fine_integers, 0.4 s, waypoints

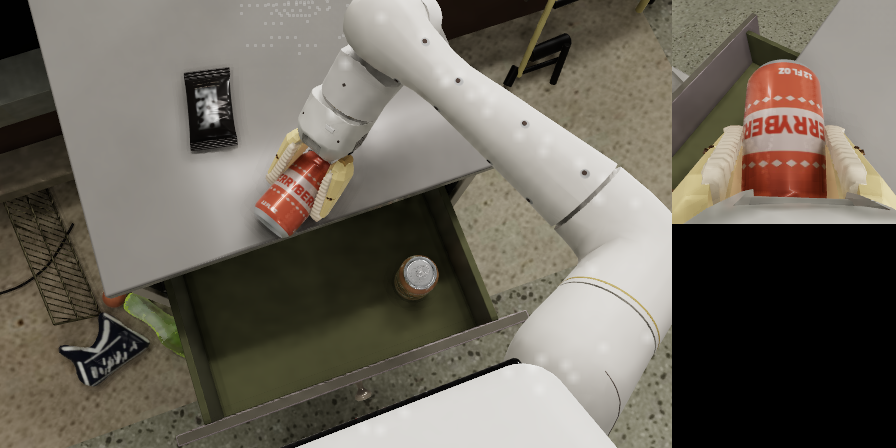R 483 -23 31, -35 62 -70, 86 50 0, 67. Camera 245 6 830, 22 -8 -97, -34 -94 0
48282,-2267,3073,-12018,-20908,-5059,6674

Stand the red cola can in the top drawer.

48224,-2262,6386,-12169,-20905,-5305,2675
